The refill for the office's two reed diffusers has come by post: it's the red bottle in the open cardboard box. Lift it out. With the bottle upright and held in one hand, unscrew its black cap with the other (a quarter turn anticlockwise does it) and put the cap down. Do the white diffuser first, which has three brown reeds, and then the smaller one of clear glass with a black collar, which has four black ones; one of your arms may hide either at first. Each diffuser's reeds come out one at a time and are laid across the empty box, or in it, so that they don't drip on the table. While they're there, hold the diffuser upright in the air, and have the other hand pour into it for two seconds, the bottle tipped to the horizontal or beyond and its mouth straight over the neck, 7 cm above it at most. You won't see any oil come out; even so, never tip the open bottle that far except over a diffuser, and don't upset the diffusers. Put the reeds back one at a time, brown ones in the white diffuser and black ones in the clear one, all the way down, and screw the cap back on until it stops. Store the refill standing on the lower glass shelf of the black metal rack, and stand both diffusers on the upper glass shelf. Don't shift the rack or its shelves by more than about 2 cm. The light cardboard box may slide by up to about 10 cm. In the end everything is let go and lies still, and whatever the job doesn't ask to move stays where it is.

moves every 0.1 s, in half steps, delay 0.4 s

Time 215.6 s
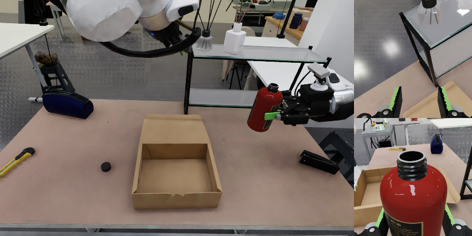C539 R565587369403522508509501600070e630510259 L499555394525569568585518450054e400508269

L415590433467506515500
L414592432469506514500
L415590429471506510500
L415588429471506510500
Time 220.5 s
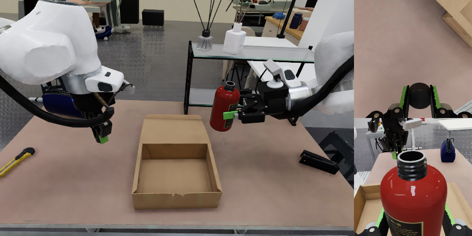C539 R531586366403523503504501600070e624509265 L448604352501600501572500431031e380510257

R420498502500498500490 L562374515
R448498502 L586396522
R464498505 L606414527
R484500505 L625456532
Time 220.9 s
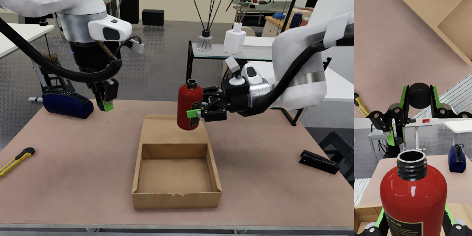C539 R505585365403523500500501600070e613507273 L456576355501600501572500431031e384509259

R496502500 L627482533
L607498526
L588498521
L558494513
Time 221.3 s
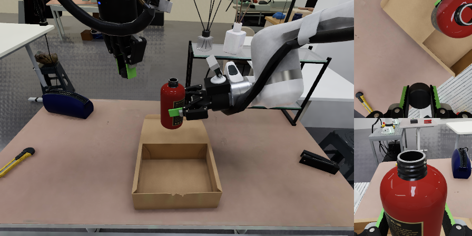C539 R495585365403523499499501600070e606508276 L474556360501600501572500431031e398508269

L542496508
L520500502
L508498498
hold
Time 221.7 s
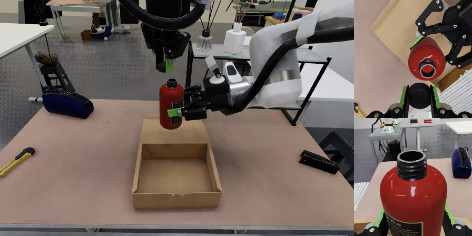C539 R494585365403523499500501600070e606508276 L494555365500600501572500431031e415510279

hold
hold
hold
hold
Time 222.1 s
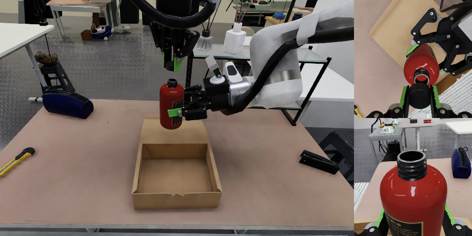C539 R494585365403523500500501600070e606508276 L498555366500600500572500431031e419512282

hold
hold
hold
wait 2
L500522500
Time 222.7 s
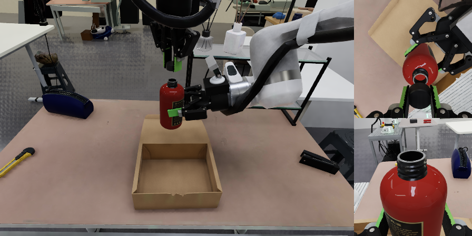C539 R494585365403523500500501600070e606508276 L498555366500600500572500431031e419512282

L500542500
L500548500
L499534498
L497520499
L498520501
L498518501
L498512501
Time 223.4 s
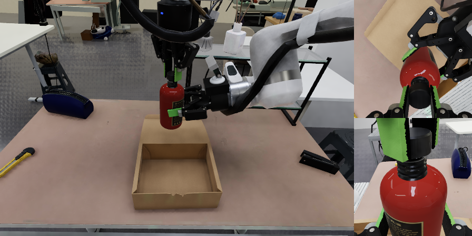C539 R494585365403523500500501600070e606508276 L499562366500600499572499431031e418511281

L497508499
L498506501
R498496501 L498506501
R498496501 L498506501
